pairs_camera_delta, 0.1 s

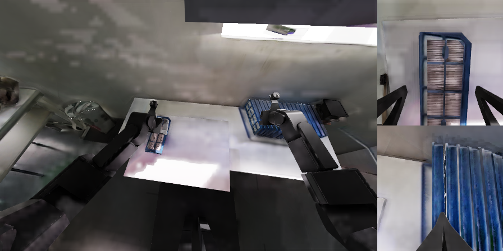R 379 -46 618, 0 -12 99, 100 -6 -1, 0. L -161 9 606, 8 17 98, 99 13 -10, 98. Base. Camera 634, -3 -47 -88

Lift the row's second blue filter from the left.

R: position x=-2 y=+9 z=-5 rotation rx=+0.7 ry=-0.2 rz=+0.4 | L: position x=-2 y=-3 z=-2 rotation rx=+0.4 ry=-0.1 rz=+0.7 grip=+2 | base forward=+0 left=+0 turn_left=+0.0
